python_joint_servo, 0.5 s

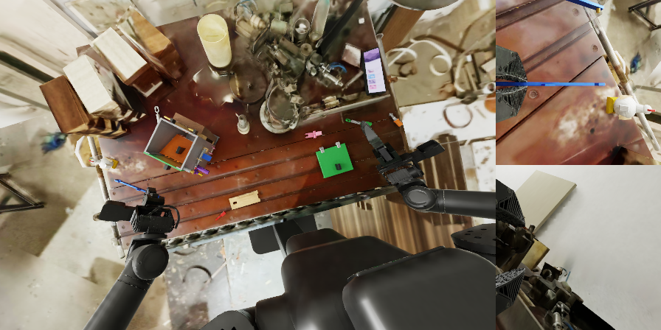R joints 2 -84 75 -124 -119 -62 52, 328 -278 138, 86 48 15, 40 -46 -79, 54. L joints -53 111 -98 -134 121 -24 54, 283 565 44, 37 51 -78, 81 -59 0, 5. Camera 288 136 700, 1 1 -100, -25 -97 -1
right.servo_j([0.033, -1.457, 1.310, -2.161, -2.085, -1.086, 0.900])
right.gripper.move(0.054)
left.servo_j([-0.929, 1.929, -1.703, -2.346, 2.112, -0.418, 0.944])
left.gripper.move(0.005)

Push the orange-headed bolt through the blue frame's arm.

right.servo_j([0.102, -1.637, 1.349, -2.042, -2.284, -1.209, 0.992])
right.gripper.move(0.055)
left.gripper.move(0.000)
